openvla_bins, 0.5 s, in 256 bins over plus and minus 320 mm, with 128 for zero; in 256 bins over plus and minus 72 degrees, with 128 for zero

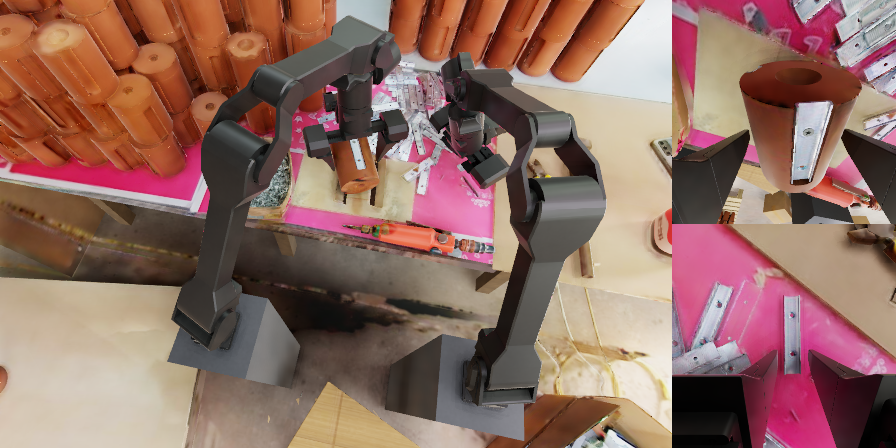R 278 -134 788, 34 29 90, 44 80 -42, 28. L 39 -123 734, 5 58 82, 97 -21 9, 86. Camera 678, 0 -42 -91

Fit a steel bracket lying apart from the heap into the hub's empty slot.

128 129 130 128 128 128 89 128 130 132 128 128 128 255
